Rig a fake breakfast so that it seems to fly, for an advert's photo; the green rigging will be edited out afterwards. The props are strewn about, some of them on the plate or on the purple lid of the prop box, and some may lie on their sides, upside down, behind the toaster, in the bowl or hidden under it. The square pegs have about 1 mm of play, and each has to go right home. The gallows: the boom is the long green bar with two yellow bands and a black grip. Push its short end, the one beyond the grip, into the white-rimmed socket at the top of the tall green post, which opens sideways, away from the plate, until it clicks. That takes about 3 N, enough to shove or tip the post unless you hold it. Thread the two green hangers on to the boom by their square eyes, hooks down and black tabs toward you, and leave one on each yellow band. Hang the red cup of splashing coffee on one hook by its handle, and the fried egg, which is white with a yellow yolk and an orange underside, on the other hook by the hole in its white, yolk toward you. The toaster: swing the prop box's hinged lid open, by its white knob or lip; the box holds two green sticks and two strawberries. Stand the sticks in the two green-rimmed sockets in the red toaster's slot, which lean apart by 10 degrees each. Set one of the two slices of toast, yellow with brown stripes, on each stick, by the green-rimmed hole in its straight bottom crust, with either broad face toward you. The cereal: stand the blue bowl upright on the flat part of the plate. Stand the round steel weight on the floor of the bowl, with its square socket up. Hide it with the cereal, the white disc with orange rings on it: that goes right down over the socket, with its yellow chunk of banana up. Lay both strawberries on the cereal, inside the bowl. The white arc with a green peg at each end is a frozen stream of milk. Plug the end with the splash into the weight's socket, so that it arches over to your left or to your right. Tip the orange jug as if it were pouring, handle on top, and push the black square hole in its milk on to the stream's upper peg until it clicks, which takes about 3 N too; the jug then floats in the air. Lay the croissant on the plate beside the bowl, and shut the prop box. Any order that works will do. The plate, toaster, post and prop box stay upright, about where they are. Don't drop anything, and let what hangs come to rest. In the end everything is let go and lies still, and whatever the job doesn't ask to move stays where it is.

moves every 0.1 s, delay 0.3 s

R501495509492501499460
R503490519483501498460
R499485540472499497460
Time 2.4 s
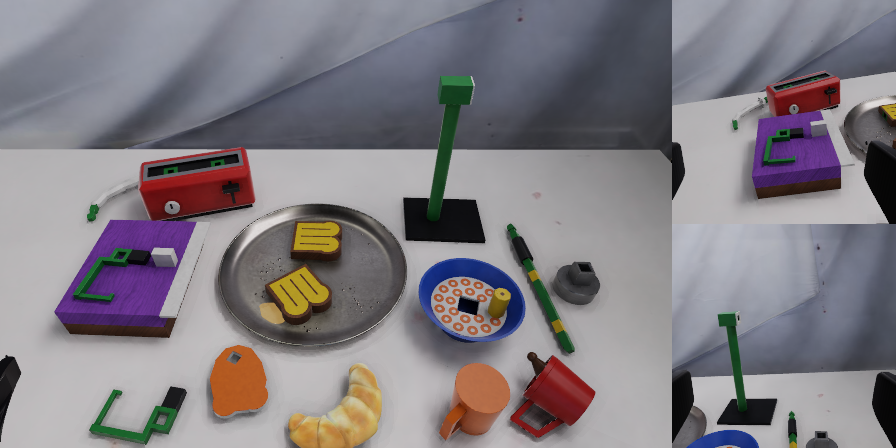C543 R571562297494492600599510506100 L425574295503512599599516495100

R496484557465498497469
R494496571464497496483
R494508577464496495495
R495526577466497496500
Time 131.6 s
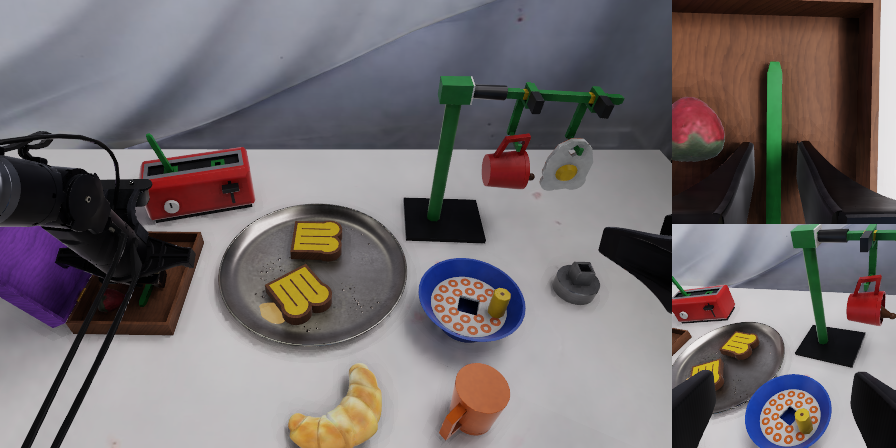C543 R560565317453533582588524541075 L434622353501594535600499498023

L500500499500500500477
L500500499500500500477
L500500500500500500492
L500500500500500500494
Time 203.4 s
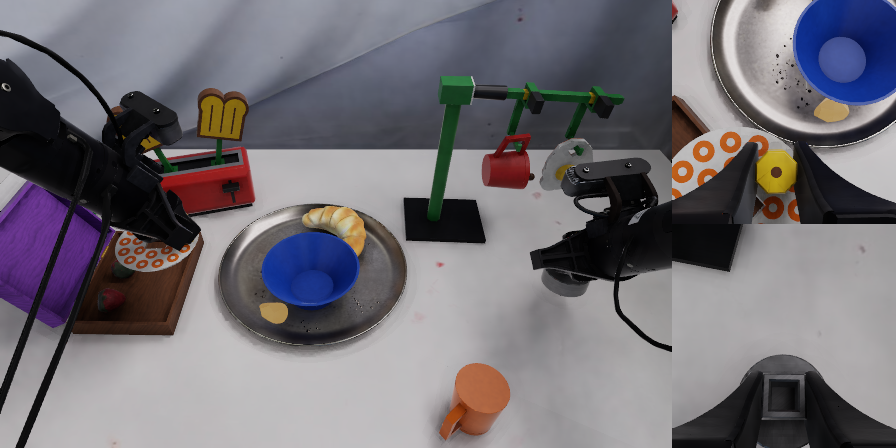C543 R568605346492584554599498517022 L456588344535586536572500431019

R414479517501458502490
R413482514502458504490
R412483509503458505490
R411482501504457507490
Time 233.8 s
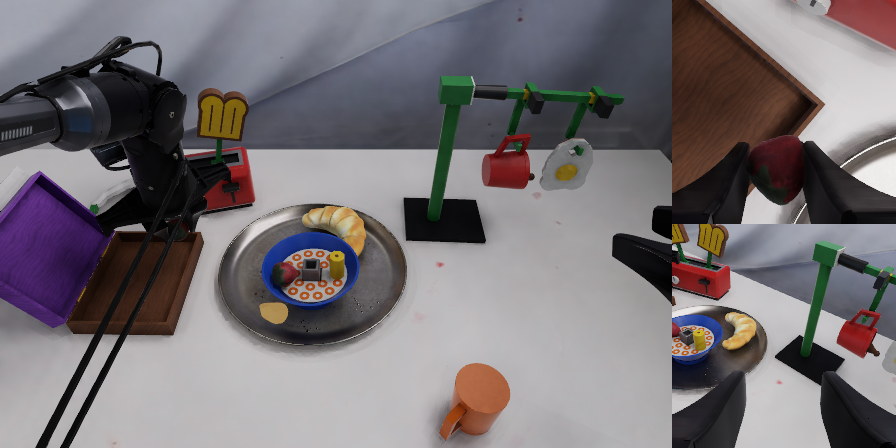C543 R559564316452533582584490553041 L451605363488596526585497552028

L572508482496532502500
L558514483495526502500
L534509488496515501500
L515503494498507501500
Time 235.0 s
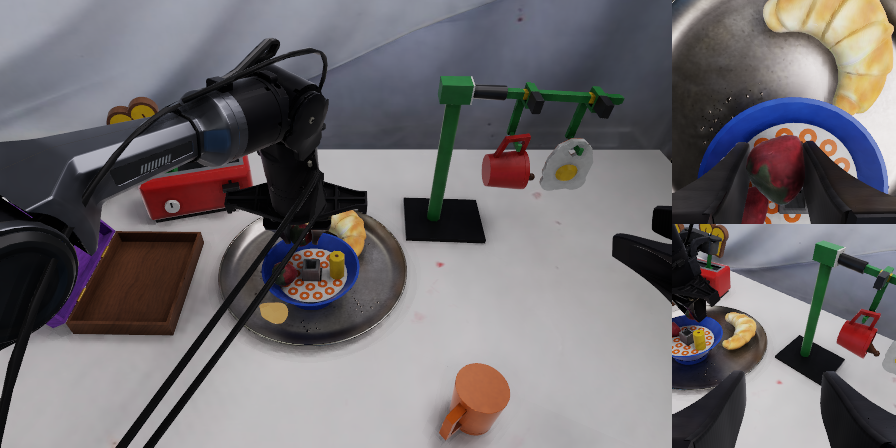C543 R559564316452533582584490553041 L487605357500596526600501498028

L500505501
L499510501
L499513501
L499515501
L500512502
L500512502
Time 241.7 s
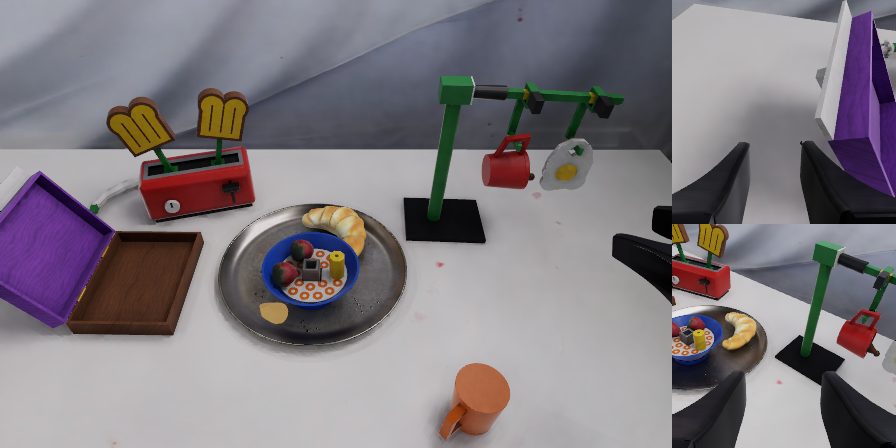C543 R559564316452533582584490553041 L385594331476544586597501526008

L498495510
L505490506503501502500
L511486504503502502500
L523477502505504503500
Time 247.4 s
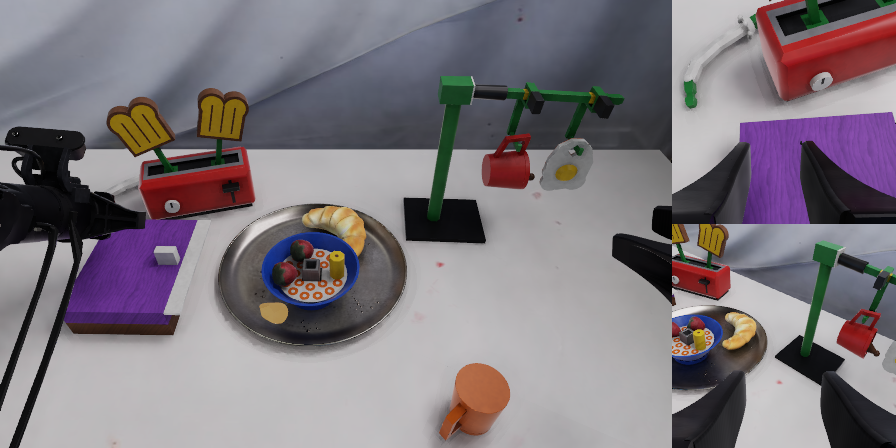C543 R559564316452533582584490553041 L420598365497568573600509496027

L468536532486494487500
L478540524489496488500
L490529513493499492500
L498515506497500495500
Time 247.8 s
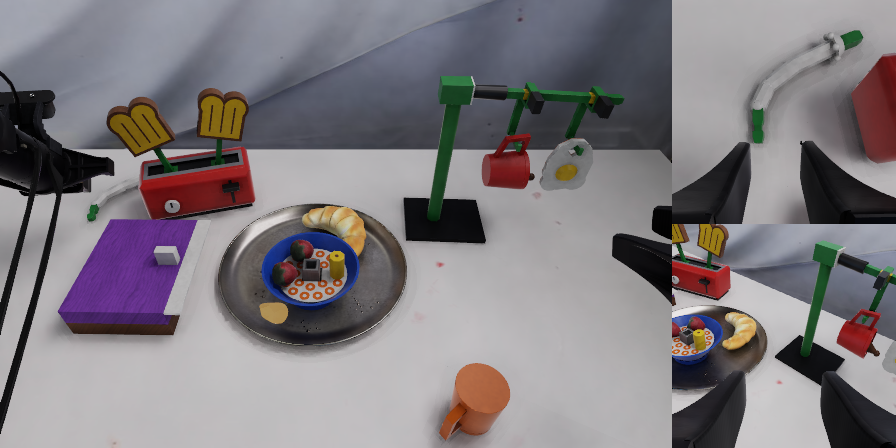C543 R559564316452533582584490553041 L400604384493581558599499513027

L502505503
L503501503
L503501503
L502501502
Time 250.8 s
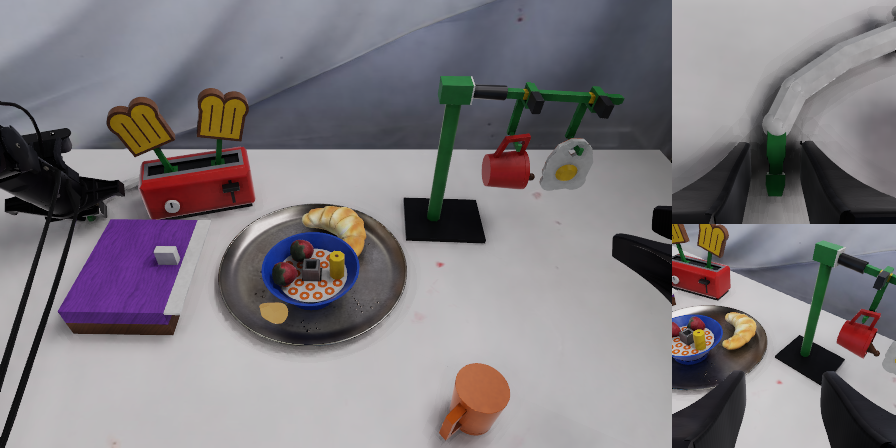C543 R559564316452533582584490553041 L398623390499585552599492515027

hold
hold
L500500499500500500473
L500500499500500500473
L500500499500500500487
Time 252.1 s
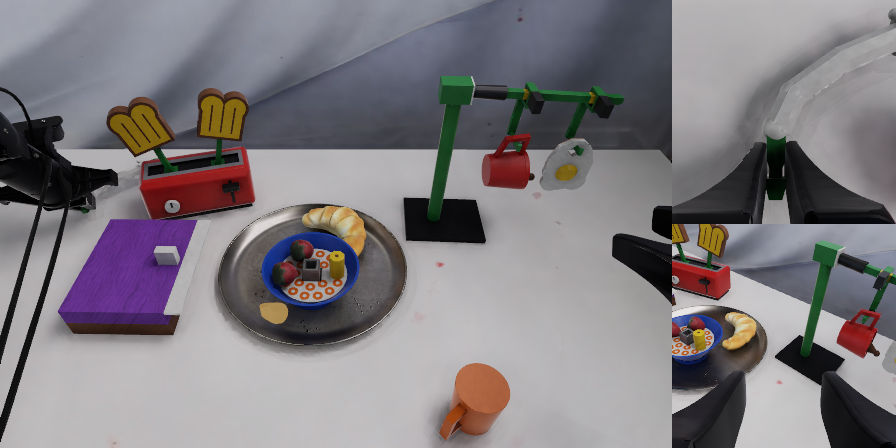C543 R559564316452533582584490553041 L396616391499585553599492515009

L499433493506505506492
L508419492510507509492
L514411491512508510492
L519409487514508512492
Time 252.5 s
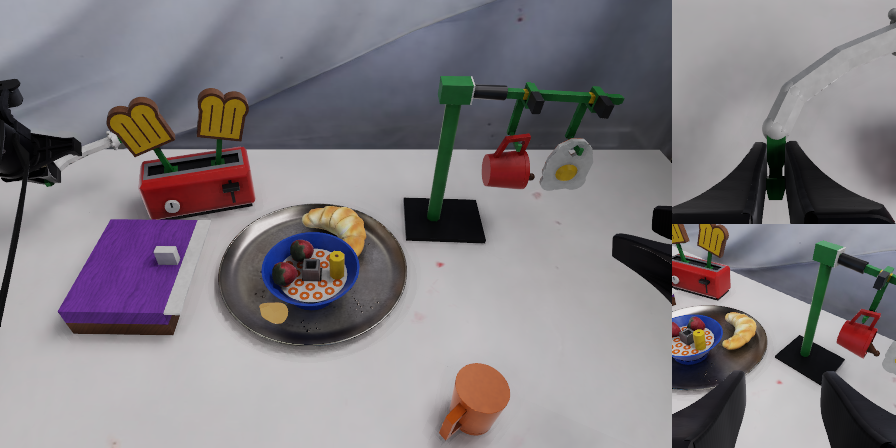C543 R559564316452533582584490553041 L390601389498584555599493514009

L521412482513509512492
L533426482513514515492
L544439484513520519492
L563464487513528525492
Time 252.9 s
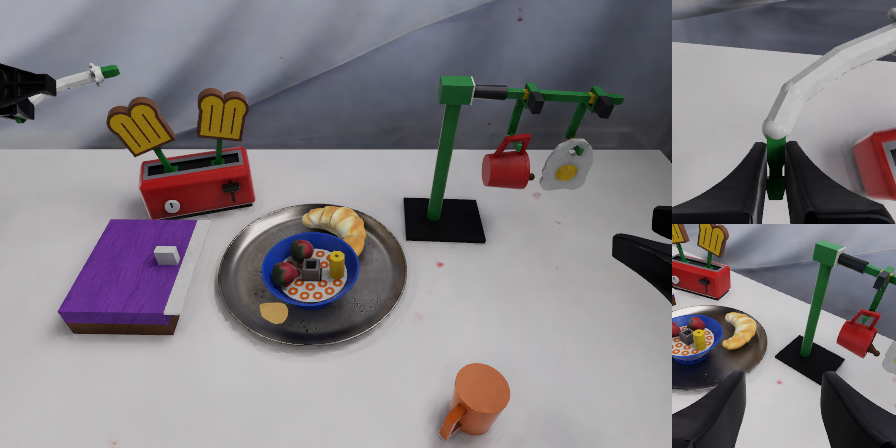C543 R559564316452533582584490553041 L396568387494572569600503504009

L576481491514534529492
L582495490515537533492
L584502487516537534492
L581504480519536535492
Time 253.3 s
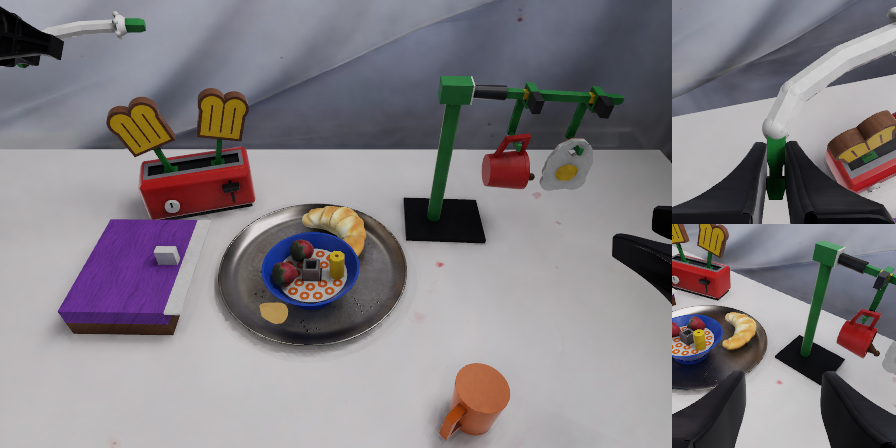C543 R559564316452533582584490553041 L415553383501560580593528478009

L577503474521534535492
L571503466523532535492
L566503460524530535492
L557507458526527537492
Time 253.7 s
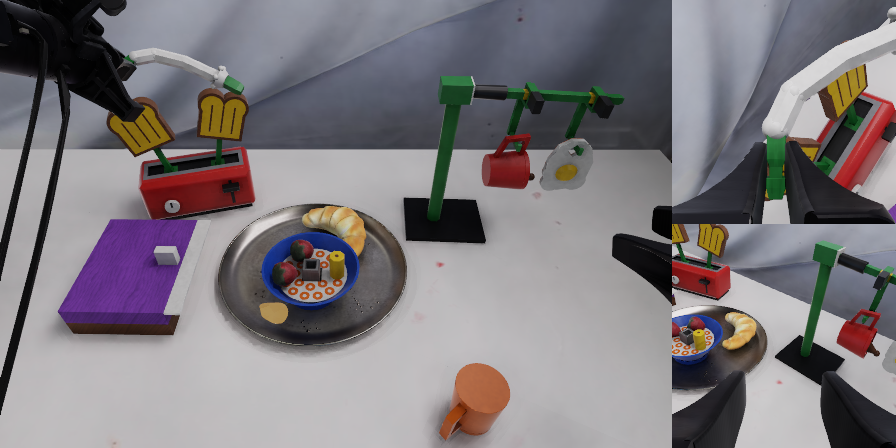C543 R559564316452533582584490553041 L444557376517550585557566450009

L549511457527525538492
L541520463530524537492
L536527467533525536492
L533528472528524525492
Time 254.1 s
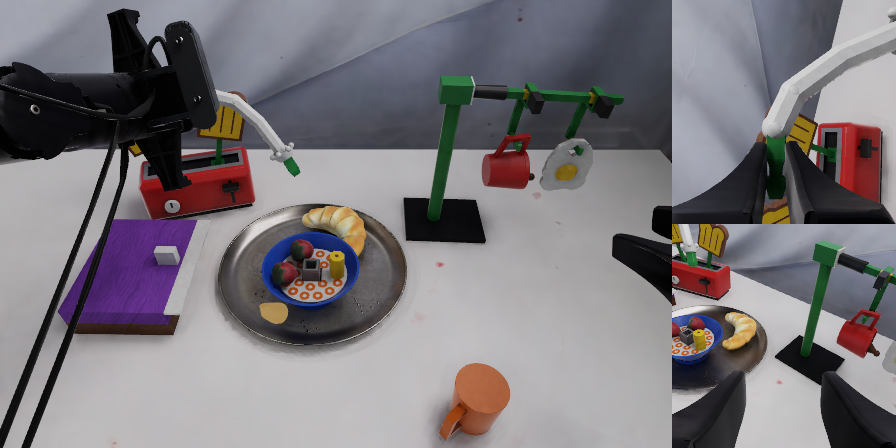C543 R559564316452533582584490553041 L465562362530537588507591459009

L532528475522524515492
L523517485512516507492
L513507492506509502492
L504500498502503499492
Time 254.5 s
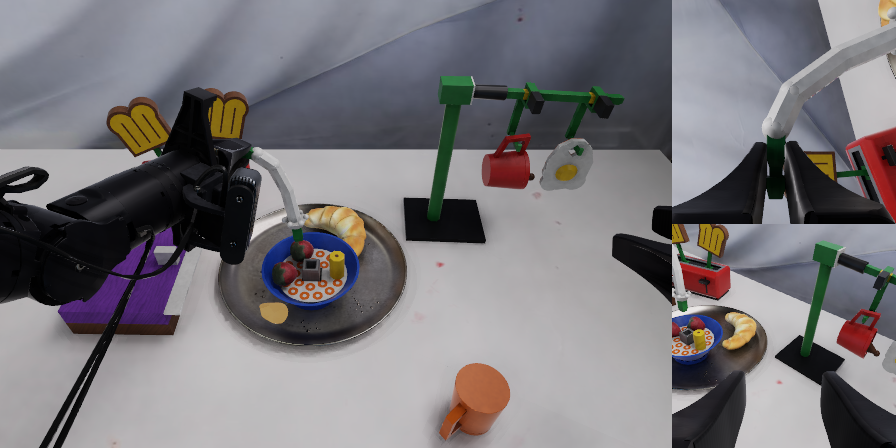C543 R559564316452533582584490553041 L476572352544522587469595492009

hold
L501503499
L501503499
L500503500
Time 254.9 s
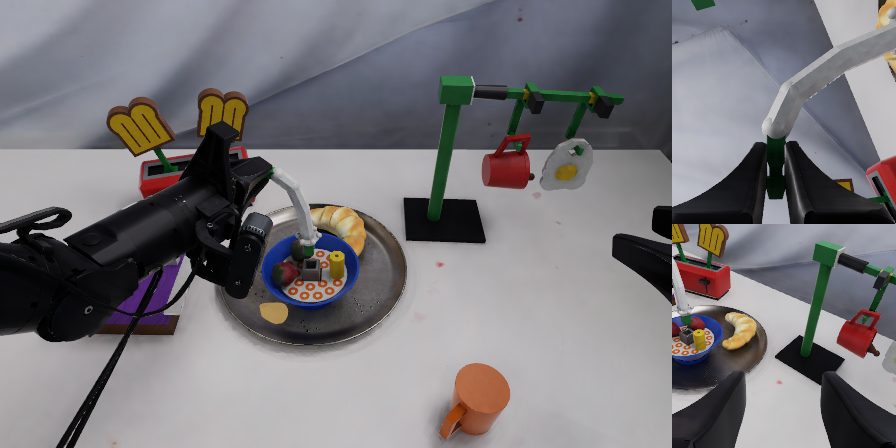C543 R559564316452533582584490553041 L479573351550518585467594500009

hold
hold
hold
hold
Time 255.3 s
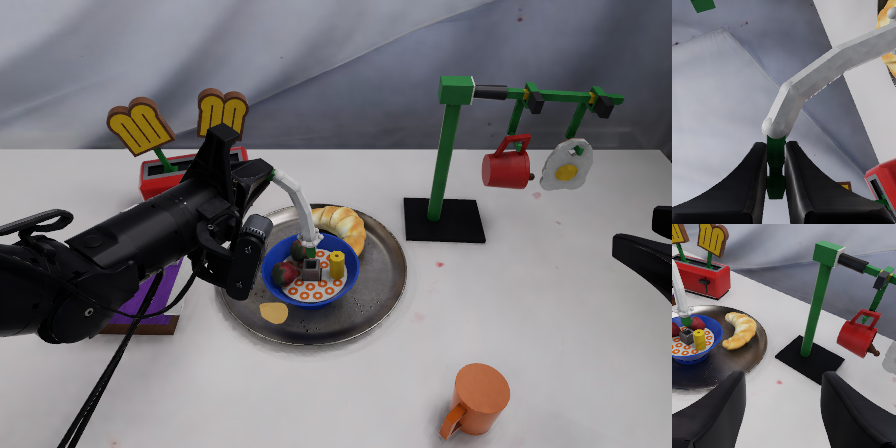C543 R559564316452533582584490553041 L479573350551518584467594500009

hold
L500503500
L500506500500500501492
L500508499
L500508499
L500506500
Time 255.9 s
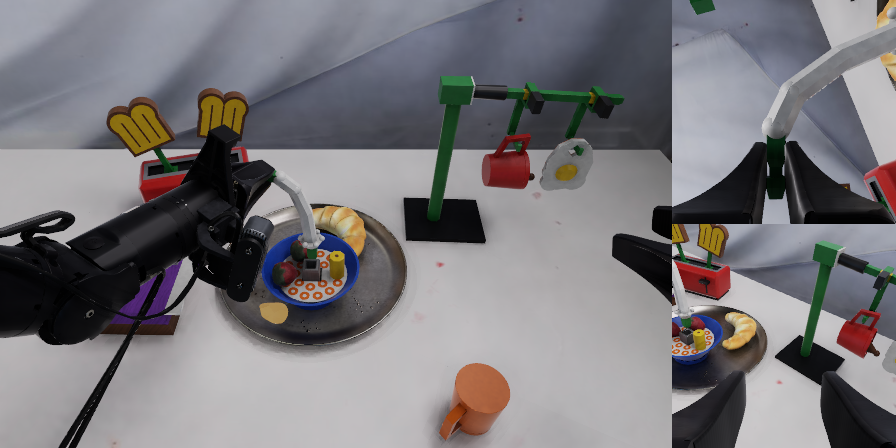C543 R559564316452533582584490553041 L479574350551518584467595500009

L500503500
hold
hold
hold
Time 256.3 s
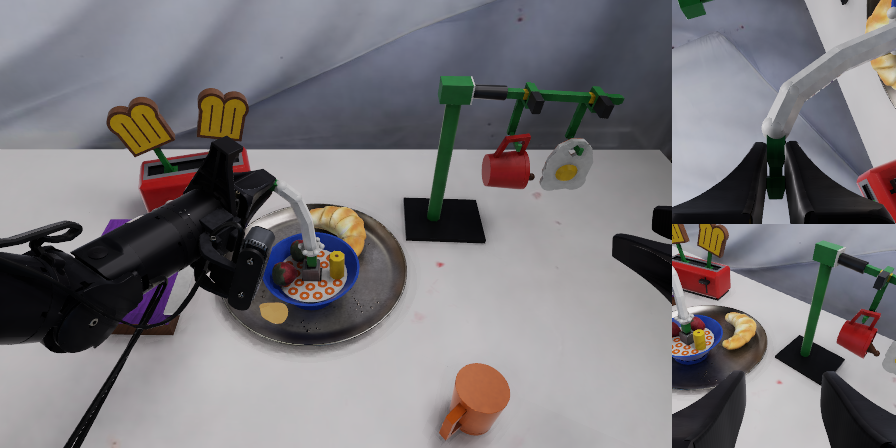C543 R559564316452533582584490553041 L479577350552519584467594500009

hold
L500499501
hold
hold
hold
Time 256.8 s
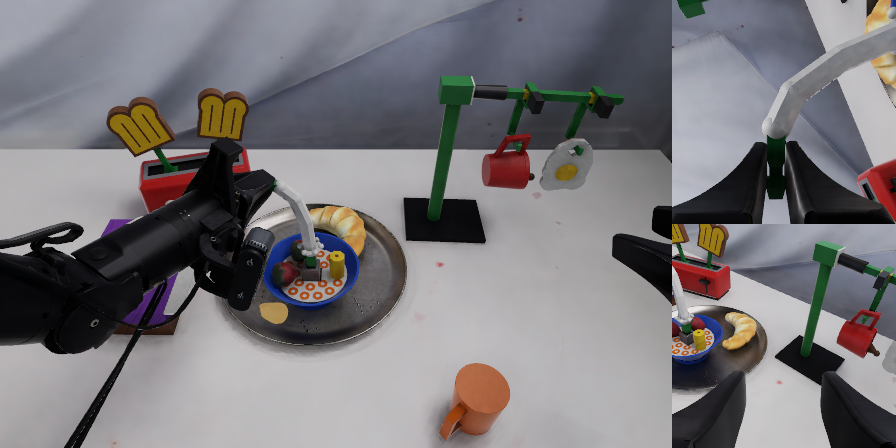C543 R559564316452533582584490553041 L479577350551518584466594500009

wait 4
L499499501
L498499502
L498501502
L498503501
L499504501
L499504501
L499504500
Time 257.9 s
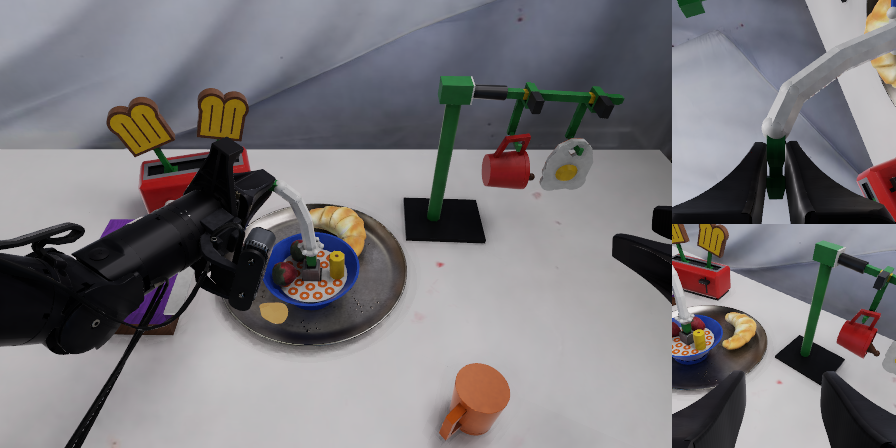C543 R559564316452533582584490553041 L479577350551519584466594499010

L499504500
L499506499
L499508499
L499510499
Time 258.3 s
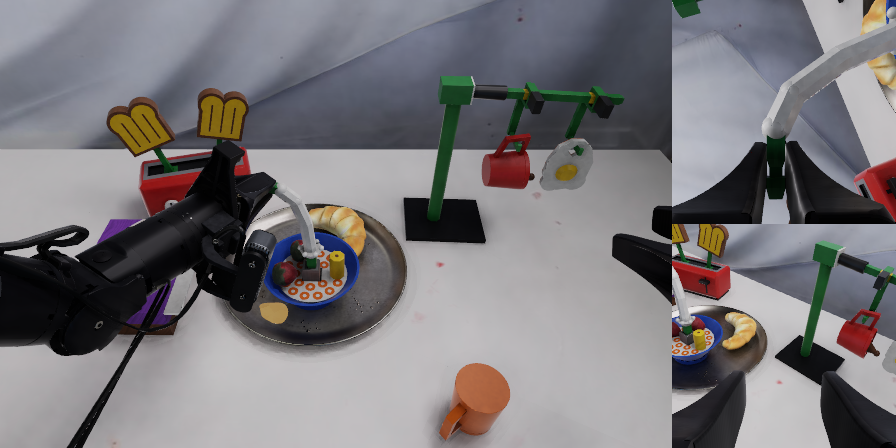C543 R559564316452533582584490553041 L479578350551519584466594500010

L499512499
L499513499
L499513499
L499512499
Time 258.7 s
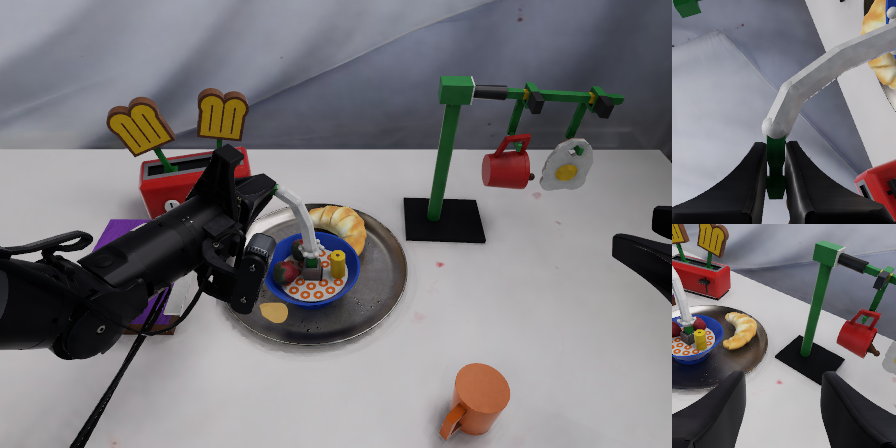C543 R559564316452533582584490553041 L479579351551517584467594501010

L499507498
L499504498
L499503498
L499503498
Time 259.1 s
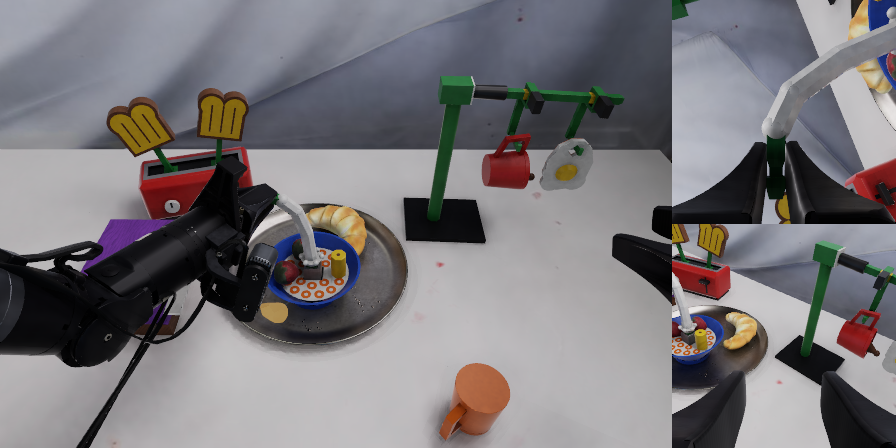C543 R559564316452533582584490553041 L479583351551518584467594500010

L499503499
L499502499
L499502499
L499502499
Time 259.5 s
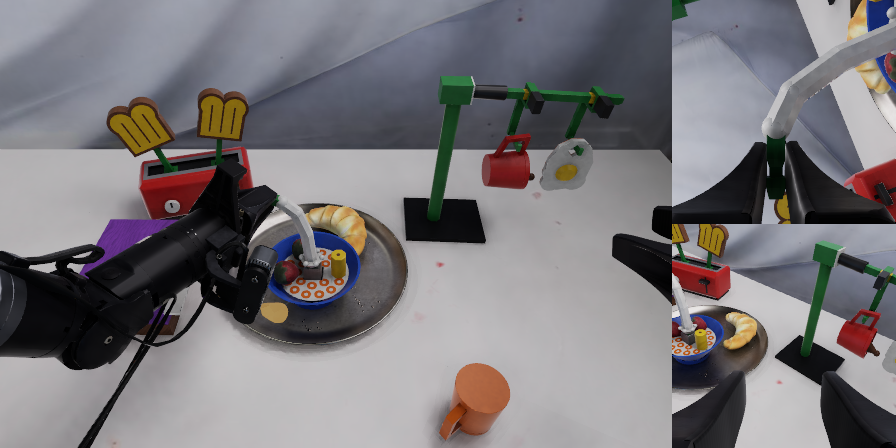C543 R559564316452533582584490553041 L479583351551518584467594500010

L500502499
hold
hold
hold
hold
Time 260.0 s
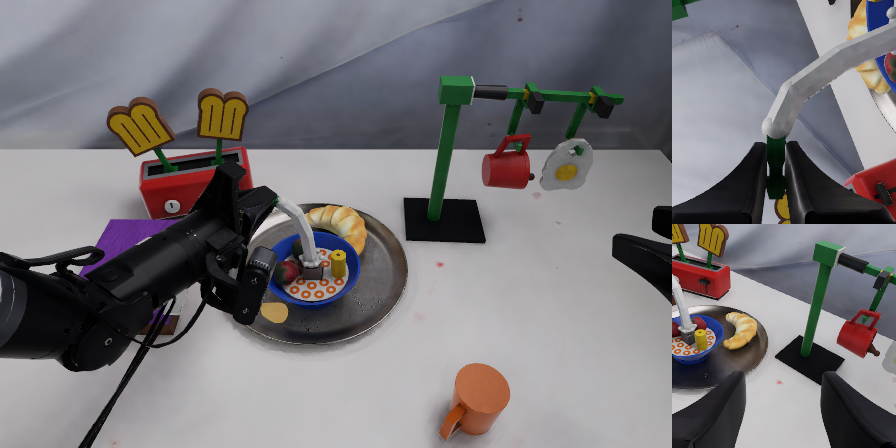C543 R559564316452533582584490553041 L479583350551518584467594500010

R519501503499508501500 L500502500499500501540
R538502506499515502500 L500502500499500501540
R552503505499521502500 L493498490499499500540
R555503503499522502500 L486494480500499500536
R536503501499514502500 L482492473494496499521
R517502500499507502500 L482490473489493497508
R505501500 L488493479483491494500
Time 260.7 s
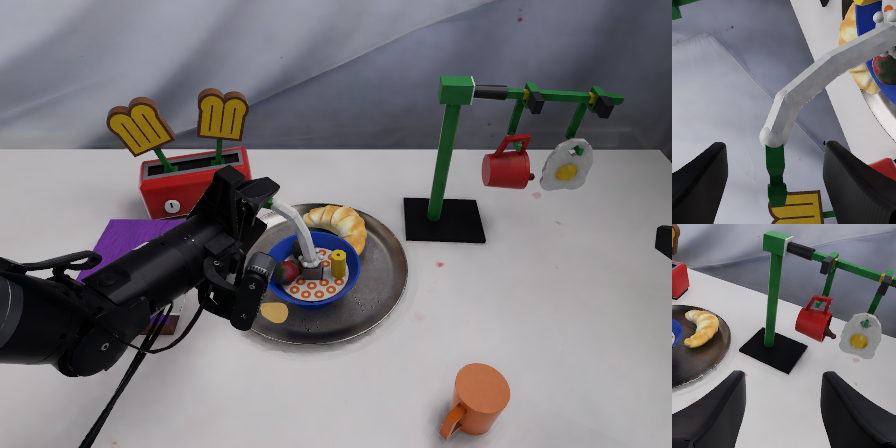C543 R571564318467533589592491537041 L478584348551520584466594498059

L494498484480491492500
L504505489477491491500
L513508492475492489500
L534515493467492485500
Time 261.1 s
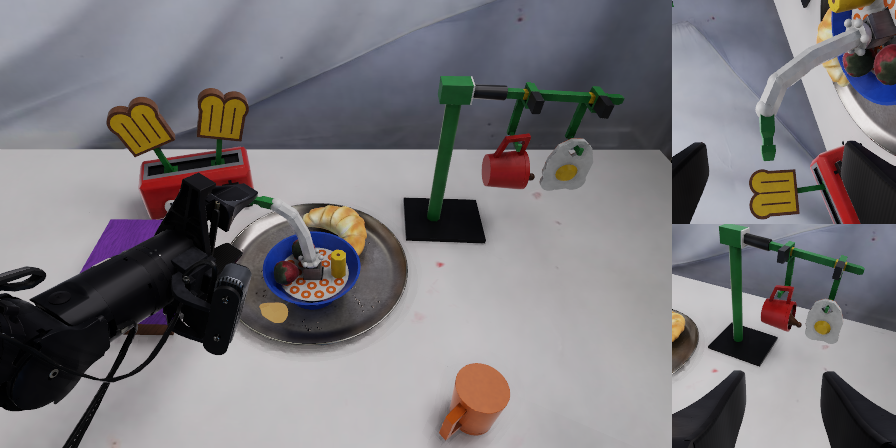C543 R578564318475533591595492529041 L473583339544532584470593480073

L550521491460492481500
L566526483455493480500
L573529474453494481500
L575524464454497483500
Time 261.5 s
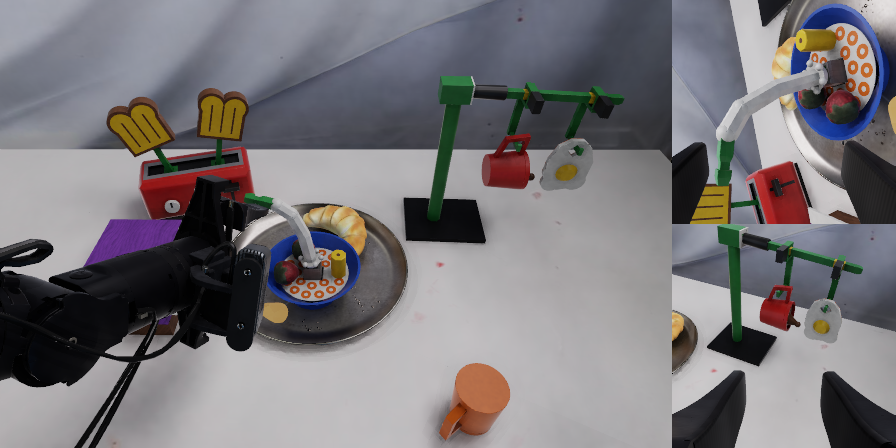C543 R578564318476533591596492529041 L479588336543551575483586452073

L576518458456499484500
L575510451458501485500
L573504446459502486500
L561499450465503489500
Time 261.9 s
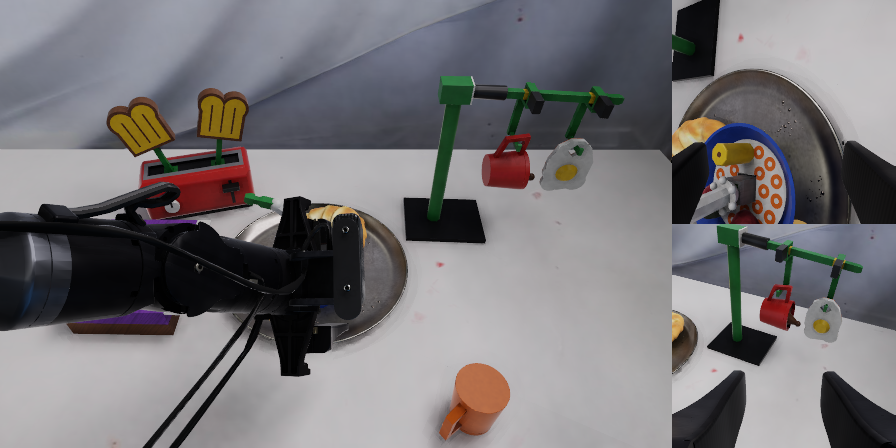C543 R578565318475533591596493528041 L505599326553575541502547412073

L549495456471504491500
L529493474483503495500
L515493488492501497500
L506493497497500498500
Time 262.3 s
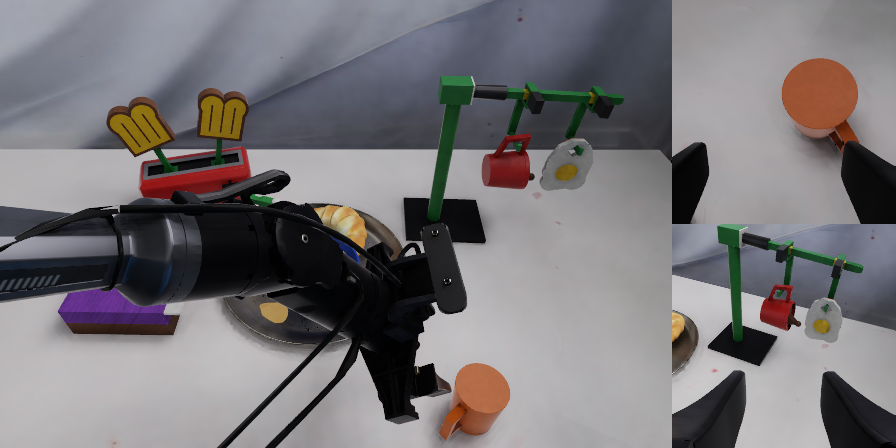C543 R578565318475533591596493529041 L526602309563578508503507400073

L504494501
L504494501
L503494502
L502495501
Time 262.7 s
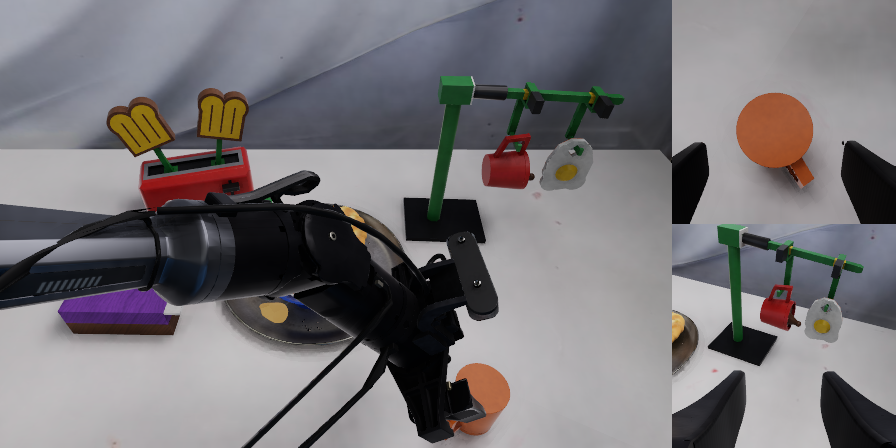C543 R578565318475533591596493529041 L529601306564577502503500400073

L501497500
L501498500
hold
hold
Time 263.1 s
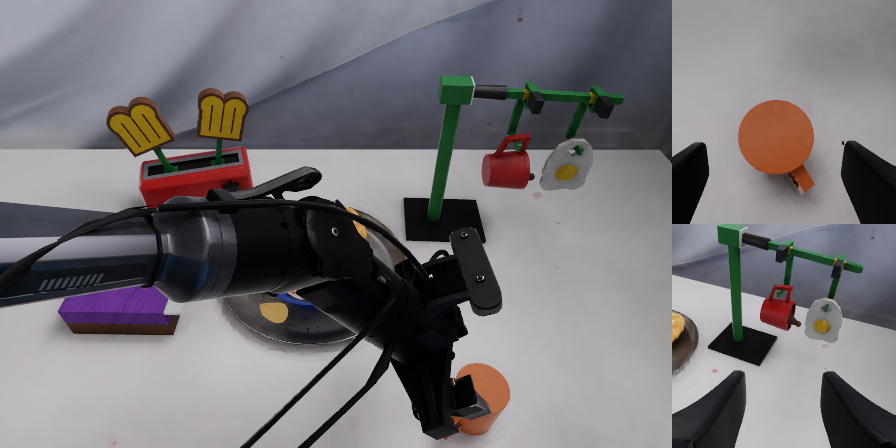C543 R578565318475533591596493529041 L530600306565576502503500400073

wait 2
L505511500
L509519500500501499500
L509520501
L509519502
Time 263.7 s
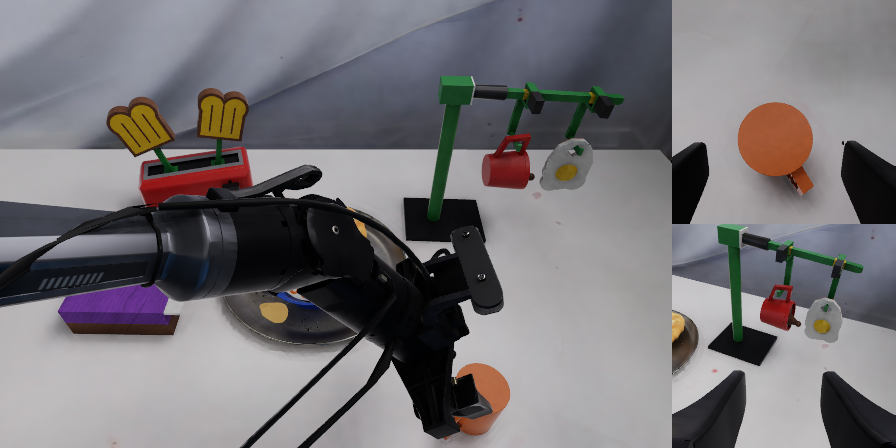C543 R578565318475533591596493529041 L530600306565576502503500400073

L509516503
L509514504503499499500
L506509504503499499500
L505507503
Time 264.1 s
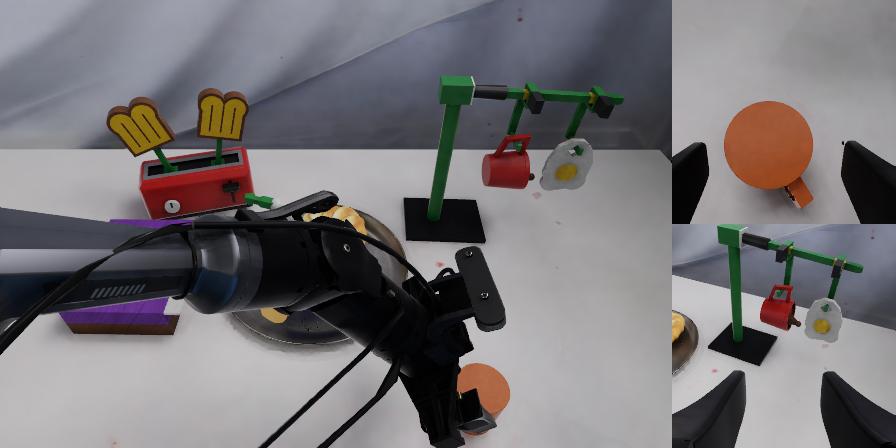C543 R578565318475533591596493529041 L533607306565576499502497400073

L504507503
L505509502
L505510502
L505509503
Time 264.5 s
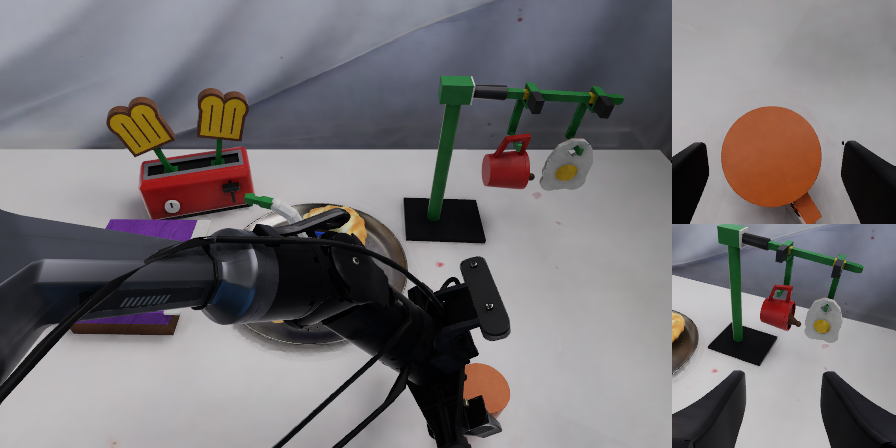C543 R578565318475533591596493529041 L534610306566575500502498400073

L504508503
L503505503
L502503503
L501501503
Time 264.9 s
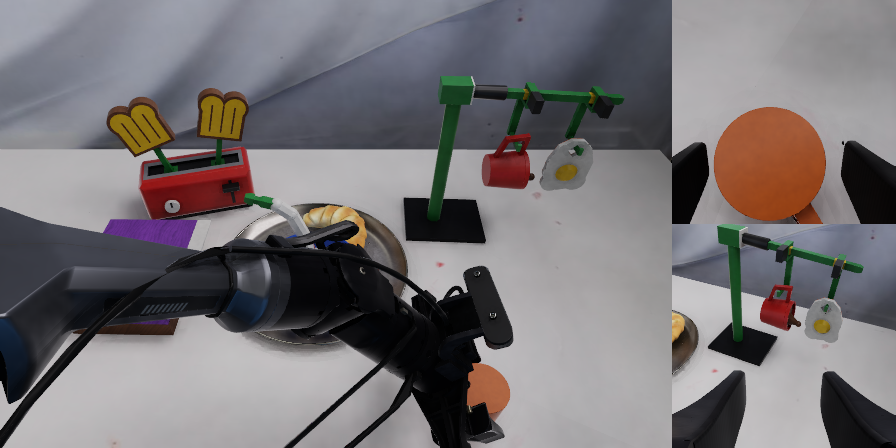C543 R578565318475533591596493529041 L536613306566575500502497400073

L501501502
L501501502
L501501502
L500501502
hold
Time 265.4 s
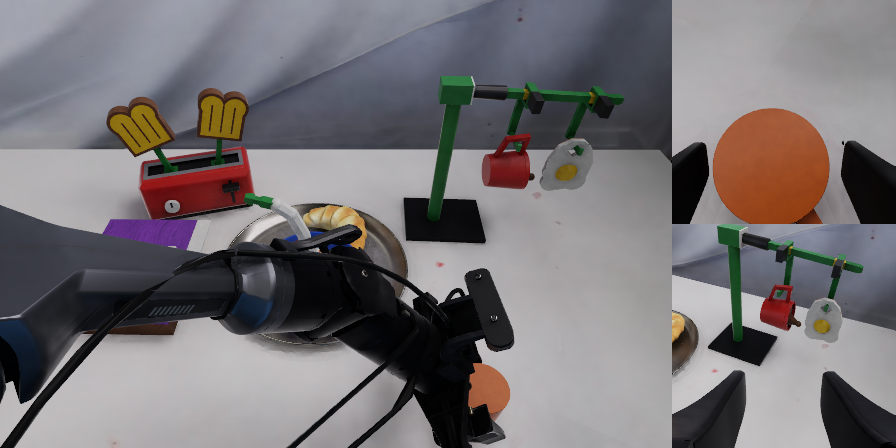C543 R578565318475533591596493529041 L536613306566575500503498400073

hold
hold
hold
hold
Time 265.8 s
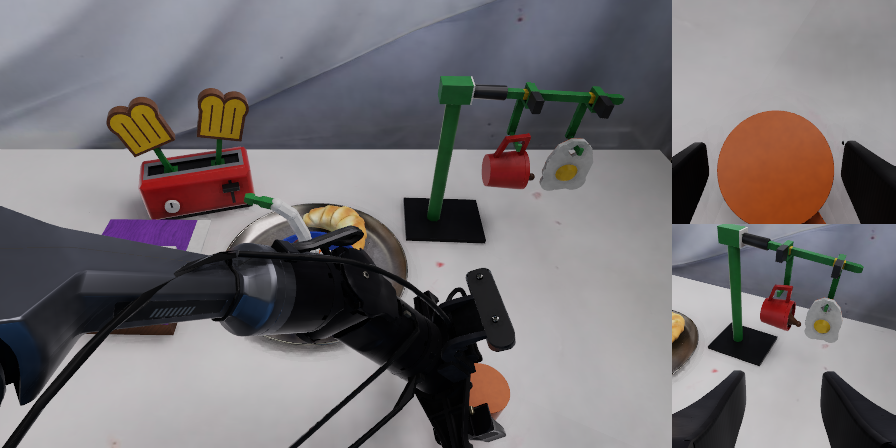C543 R578565318475533591596493529041 L536613307566575501503500400073

R491494513499491500491 L500501499500500501460
R481487526497481499491 L500501499500500501460
R464482543496470498495 L500501500500500501460
R451483553495464497500 L499501500500501500460
R439493554495462496500 L499486499500501500460
